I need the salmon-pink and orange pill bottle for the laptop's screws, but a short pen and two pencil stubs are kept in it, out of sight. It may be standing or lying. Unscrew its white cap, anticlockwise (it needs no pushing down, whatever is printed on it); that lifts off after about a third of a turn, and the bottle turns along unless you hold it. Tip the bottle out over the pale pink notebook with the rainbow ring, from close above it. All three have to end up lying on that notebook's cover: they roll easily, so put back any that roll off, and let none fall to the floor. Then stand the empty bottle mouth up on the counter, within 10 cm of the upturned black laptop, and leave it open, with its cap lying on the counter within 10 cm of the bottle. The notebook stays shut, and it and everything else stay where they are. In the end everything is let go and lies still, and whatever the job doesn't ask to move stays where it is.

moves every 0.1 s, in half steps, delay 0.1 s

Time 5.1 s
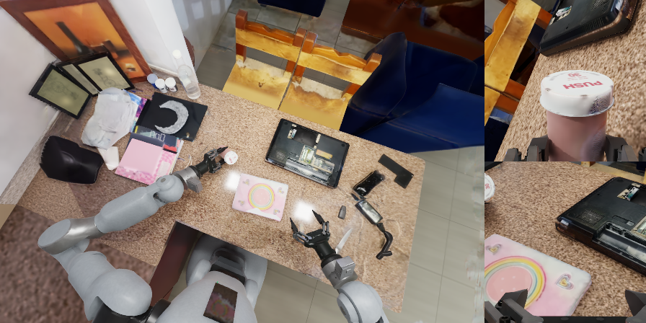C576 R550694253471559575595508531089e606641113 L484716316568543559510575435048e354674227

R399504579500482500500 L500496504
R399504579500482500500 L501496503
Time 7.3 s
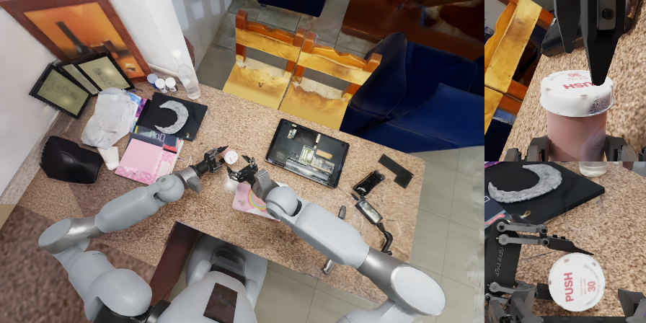C576 R488704306448559562581511558076e598635207 L484716317568542560510576436048e354674227

R482522523
R492514514500500500460
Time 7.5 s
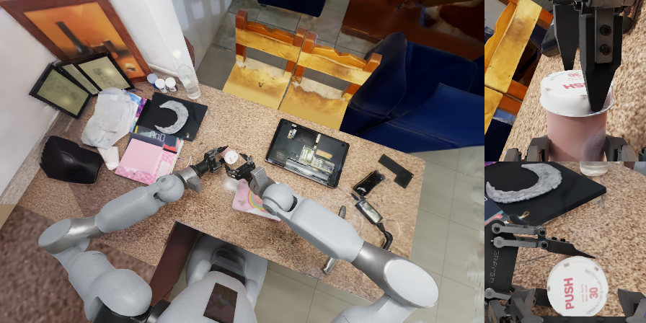C576 R486707308448559562581511558076e595634210 L484716317568542560510576436048e354674227

R498506506500500500460
R502502501500500500460
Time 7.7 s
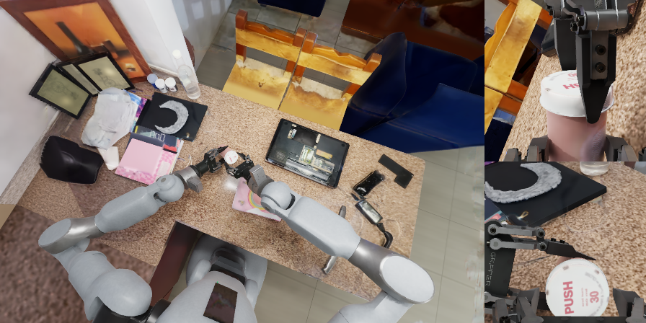C576 R485708309448559561581511558061e594634212 L484716317568542560510576436048e354674227

R500500500500500500460
R500500500500500500460
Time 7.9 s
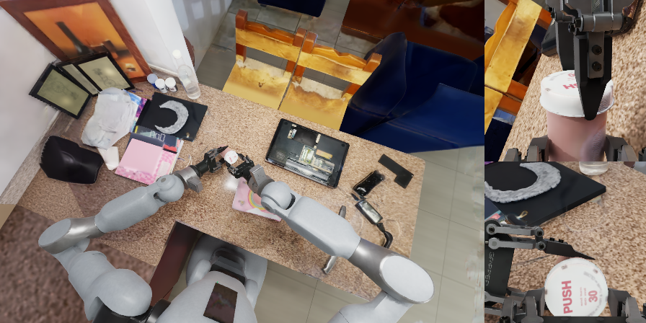C576 R485708309448559561581511558055e594635212 L484716317568542560510576436048e354674227

R500500500500500500460
hold
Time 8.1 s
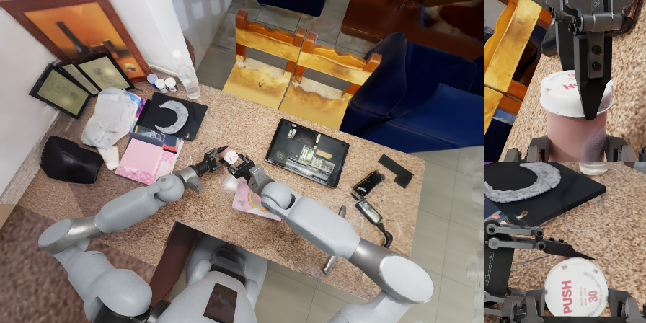C576 R485708309448559561581511558055e594634212 L484716317568542560510576436048e354674227

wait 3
R500500500519480477490
R500500500539458455490
R500502500552442438490
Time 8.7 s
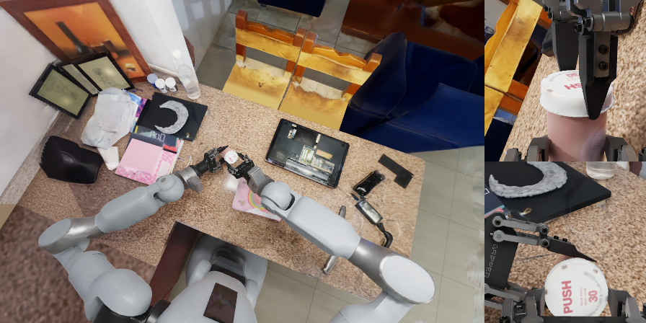C576 R485708309448559562575497566055e593632212 L484716317568542560510576436048e354674227

R501502498557434430490
R501502498559432426490
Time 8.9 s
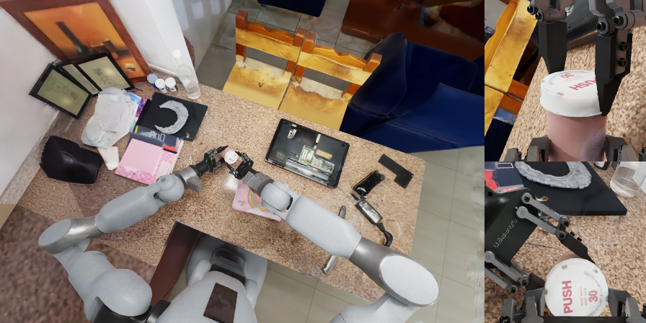C576 R485708309448558562554467577055e590625214 L484716317568542560510576436048e354674227

R501502498560430427490
R501502498561430425490e456434513
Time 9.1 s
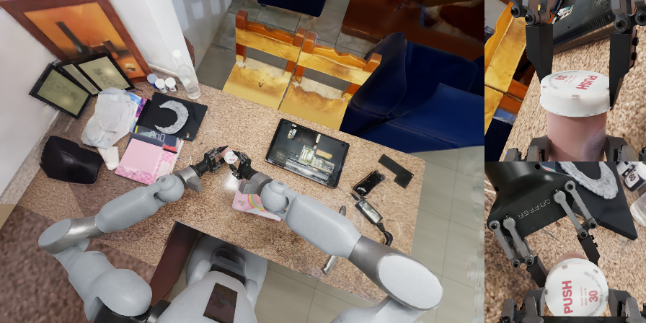C576 R485708309448558562522439576055e586617215 L484716317568542560510576436048e354674227

R501502498561432425490e455442511
R501500498560432427490 L499502502
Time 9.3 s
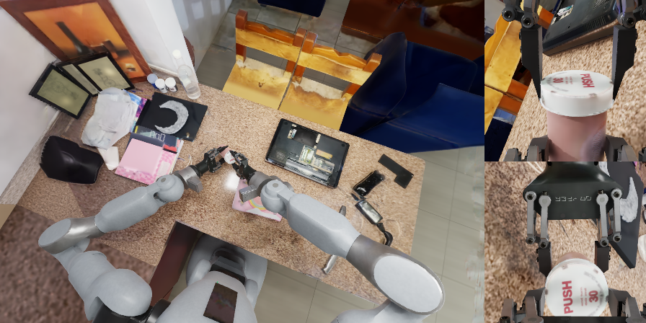C576 R485708309448559562494425566055e583611216 L484716317568542560510576436048e354674227

R501502498559430426490 L496506505
R501502498555436431490e457458507 L497504503
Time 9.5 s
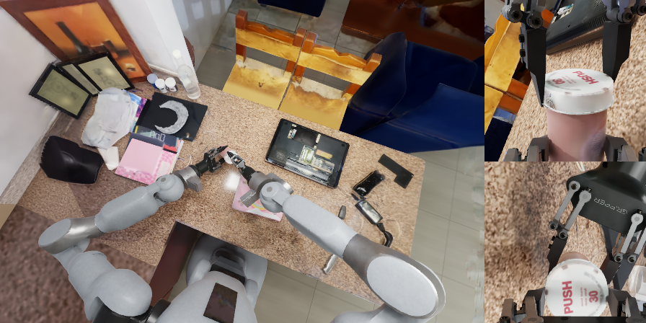C576 R485708309448559562451420534055e576604218 L483716318568542560510576436048e354674227

R500502500552442437490e471476504
R511486487529468468490
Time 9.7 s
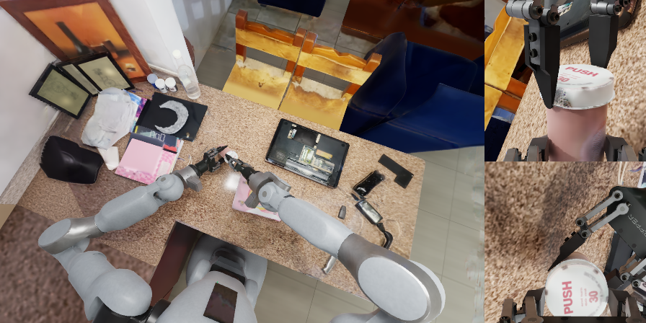C576 R485708309448559562427431505055e571599218 L483717318568542560510576436048e354674227

R522476472507492492490
R528468466e551492457
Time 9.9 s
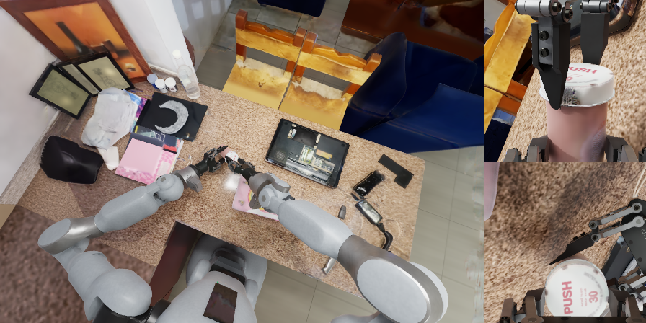C576 R486707307448559562422438493055e572597217 L484716317568542560510576436048e354674227

R526468465e556498455 L497502503
R512478479 L499502504
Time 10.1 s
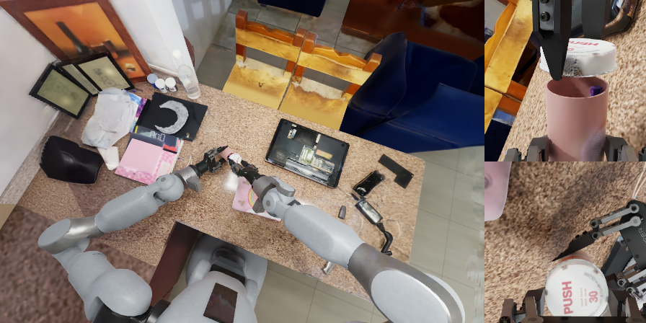C576 R490704304448559562421439493055e576596213 L484716317568542560510576436048e354674227

R499492491 L499502504
R495498496
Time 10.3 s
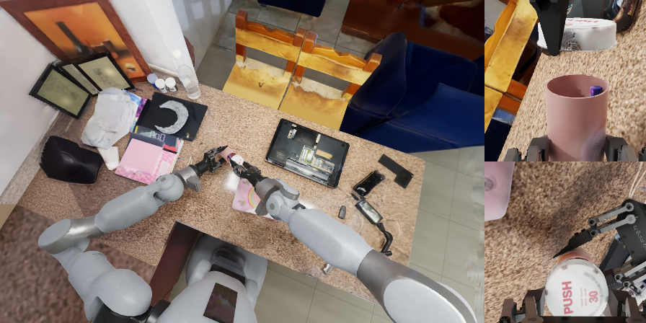C576 R491702303448559562422438493055e579596211 L483716318568542560510576436048e354674227

R497498497
hold
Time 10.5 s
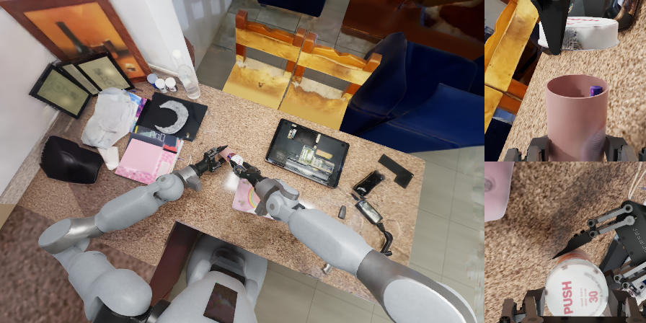C576 R491702303448559562422438493055e579596211 L483716318568542560510576436048e354674227

hold
hold
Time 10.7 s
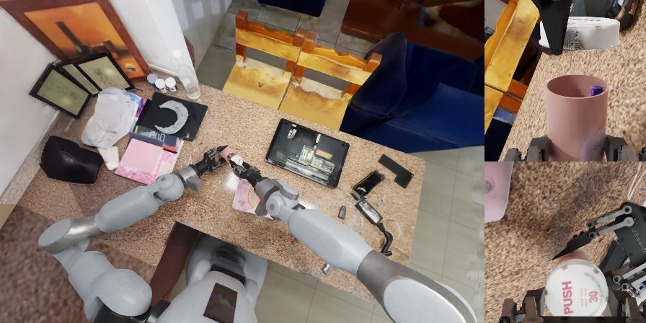C576 R490702302448559562422438493055e579596211 L483716318568542560510576436048e354674227

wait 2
R510508502490500492490
R523516502482502486490
R538518513470506478490
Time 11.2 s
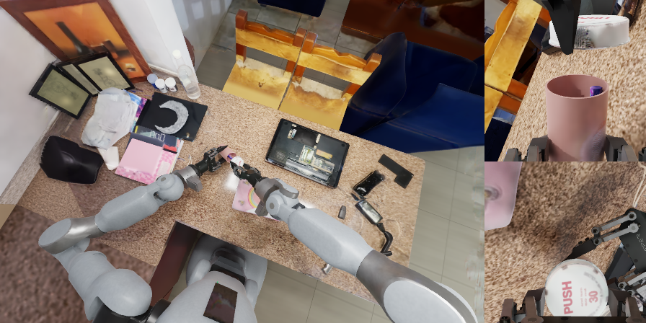C576 R492704301450564559420441496055e578594211 L483716318568542560510576436048e354674227

R549528512460506470490e475494516
R552526520460506465490e470510529
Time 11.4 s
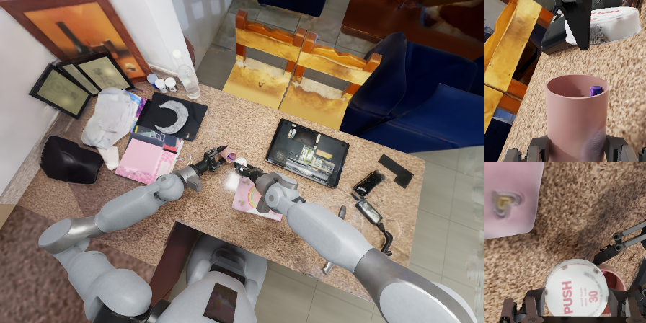C576 R496708301458576550414449505055e575593212 L483716318568542560510576436048e354674227

R552528520458508469490
R548530519458508469490
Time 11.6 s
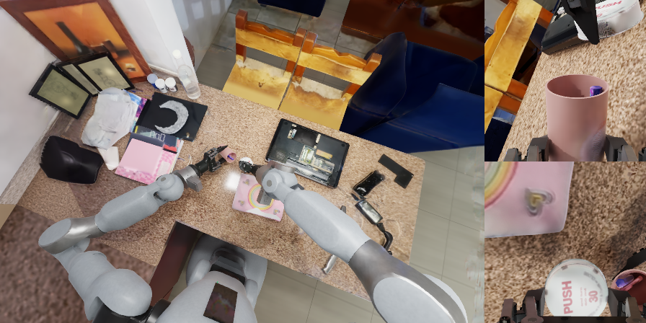C576 R502711301469587537409462515055e571593215 L483716318568542560510576436048e354674227

R553530523459508467490e444546562
R541542520469506475490e472570556
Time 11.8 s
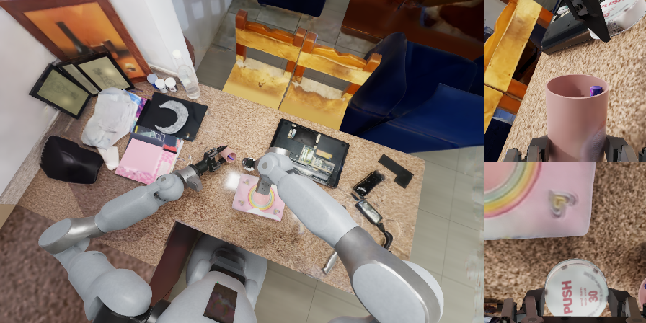C576 R506713301477594527406472520055e566594218 L483716318568542560510576436048e354674227

R519552518481504488490
R506556507491502495490
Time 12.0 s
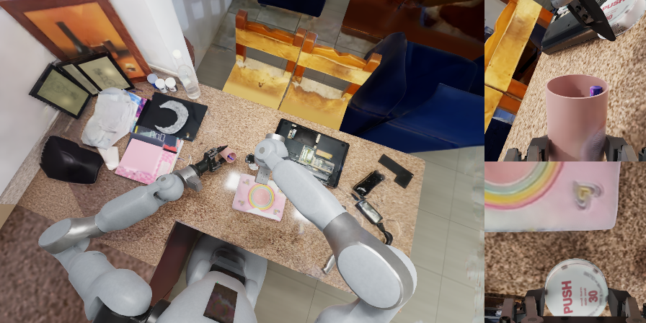C576 R512719303489598514404486525055e562602225 L483716318568542560510576436048e354674227

R500552504e518562520
R502540501e532564510
